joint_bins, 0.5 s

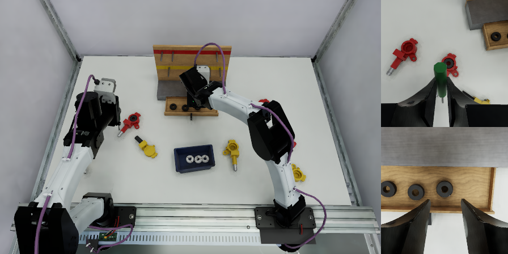R joints 39 124 98 -28 24 31, 442 -12 70, 66 2 -75, 2 -100 -1, 44. L joints -2 58 39 -9 6 3, 330 278 175, 88 -13 -47, -15 -99 -1, 15. Camera -174 16 938, 50 0 -87, 1 -100 0

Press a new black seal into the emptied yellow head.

128 129 130 126 127 129 125 128 128 128 128 128 128 0
